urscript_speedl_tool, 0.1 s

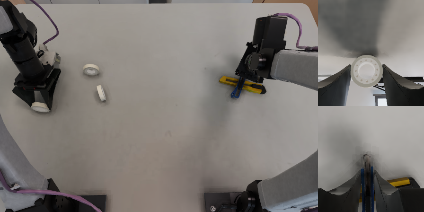R 290 556 357, 28 78 56, 90 -1 -44, 19. L -343 554 241, 0 95 -32, 100 -1 -3, 47. Camera 580, 1 92 39, 100 -1 0

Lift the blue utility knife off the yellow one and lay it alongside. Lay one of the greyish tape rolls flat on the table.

speedl(in_tool([0.111, -0.037, -0.086, 0.10, 0.30, 0.09]), a=5) # right
rq_move(255) # right
speedl(in_tool([-0.007, -0.003, -0.101, 0.06, 0.54, 0.07]), a=5) # left
rq_move(250) # left
